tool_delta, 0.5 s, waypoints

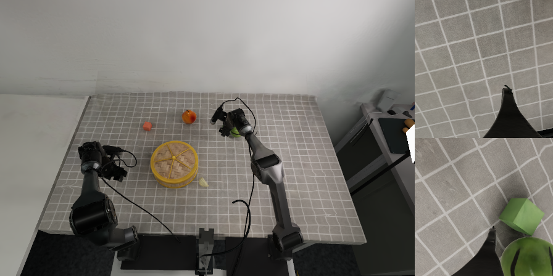R 126 945 719, -5 90 44, 49 -36 79, 66. L -360 890 399, 4 100 2, 98 -4 -22, 45. Camera 1023, 2 83 56, 100 -3 0

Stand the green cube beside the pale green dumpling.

R499504496498499498501 L500500500500500500501
